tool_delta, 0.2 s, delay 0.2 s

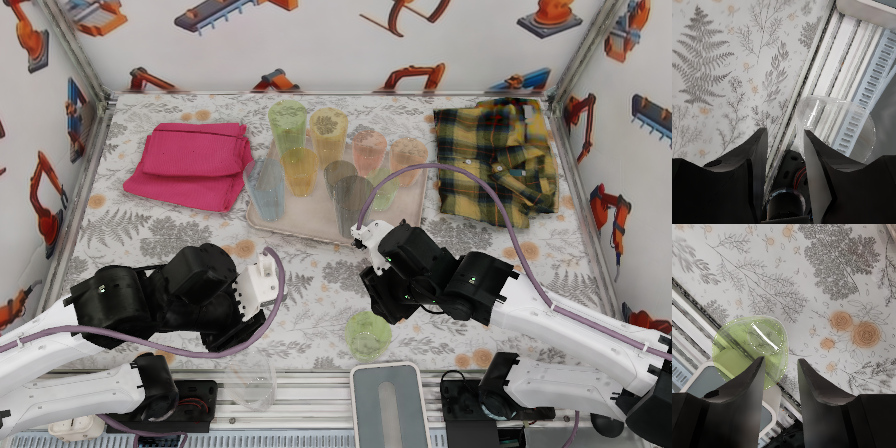R 86 814 307, -48 81 33, 69 12 71, 26. L -134 764 242, 58 79 19, 37 -5 -93, 29. Camera 960, 1 87 49, 100 -1 0

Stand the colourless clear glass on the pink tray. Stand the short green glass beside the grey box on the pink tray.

R483499503495501503501 L479515501496495504501
